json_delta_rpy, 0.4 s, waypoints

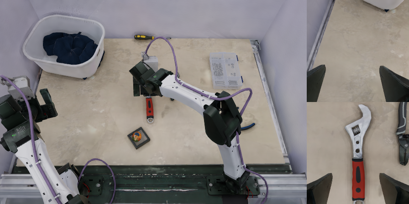R 377 25 105, 61 6 -79, 6 -100 -3, 77. L 230 414 227, 82 20 -53, 25 -97 2, 88. Camera -162 15 962, 49 -1 -87, -1 -100 1

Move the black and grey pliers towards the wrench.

{"right": {"position": {"x": 84.7, "y": -97.8, "z": -0.4}, "rotation": {"roll": -1.6, "pitch": -13.1, "yaw": -4.0}, "grip": 1.00}, "left": {"position": {"x": 2.3, "y": -6.4, "z": 12.3}, "rotation": {"roll": 1.0, "pitch": -1.4, "yaw": -3.1}}}
